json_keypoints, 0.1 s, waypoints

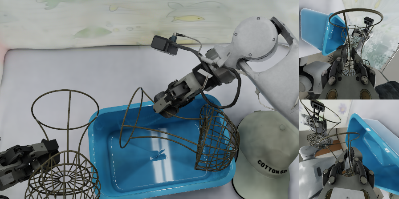R 426 7 266, -38 78 -50, 31 -40 -86, 8. L 338 219 308, 47 -81 -34, 40 -15 90, 8. Camera 239 29 919, 30 -1 -95, -2 -100 0
{"right": {"points": [472.0, -86.7, 325.9, 421.9, 12.3, 278.1, 430.6, 1.1, 253.9]}, "left": {"points": [280.6, 316.5, 348.9, 343.2, 217.2, 320.4, 332.0, 221.5, 294.7]}}

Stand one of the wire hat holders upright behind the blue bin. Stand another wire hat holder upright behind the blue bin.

{"right": {"points": [490.3, -115.5, 326.7, 449.6, -9.9, 285.5, 449.5, -18.8, 267.6]}, "left": {"points": [313.7, 307.2, 317.5, 383.4, 209.7, 306.5, 373.7, 206.8, 289.2]}}
